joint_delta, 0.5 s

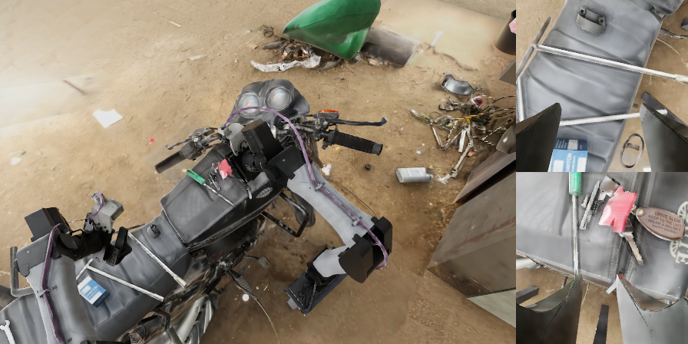R joints 2 79 80 -44 -12 -6, 363 -215 244, 70 22 -67, 25 -97 -6, 30. L joints -3 111 109 -70 33 55, 411 171 184, 23 -55 -80, -90 -44 4, 70. Camera -5 4 960, 40 -32 -86, -62 -78 0

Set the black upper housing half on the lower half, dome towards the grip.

R641393332648792502501 L455708724389581726499
